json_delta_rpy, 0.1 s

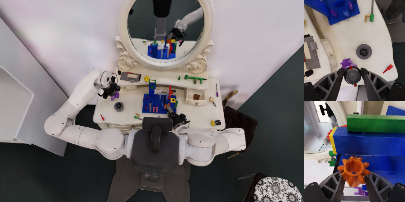R 364 -66 92, 87 49 1, 3 -2 -100, 30. L 387 290 230, 19 -10 -98, -94 29 -21, 31. Camera -199 12 1242, 47 2 -88, 6 -100 1

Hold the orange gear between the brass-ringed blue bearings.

{"right": {"position": {"x": 1.1, "y": 0.1, "z": -0.1}, "grip": 0.00}, "left": {"grip": 0.00}}
